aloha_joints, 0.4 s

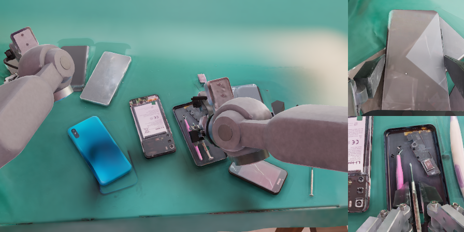R joints 43 66 -97 87 139 -17 35, 641 -39 13, 51 16 -84, 29 -96 0, 15. L joints -22 -68 72 -40 -128 15 -49, 826 364 23, 60 38 -70, 54 -84 1, 74. Camera 103 45 853, 57 -3 -82, -5 -100 0
[-0.389, -1.187, 1.253, -0.702, -2.233, 0.257, -0.858, 0.84, 0.749, 1.144, -1.687, 1.521, 2.429, -0.299, 0.616, 0.17]

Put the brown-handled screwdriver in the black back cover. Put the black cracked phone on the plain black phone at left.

[-0.385, -1.190, 1.247, -0.692, -2.231, 0.267, -0.859, 1.00, 0.748, 1.143, -1.687, 1.521, 2.428, -0.297, 0.616, 0.17]
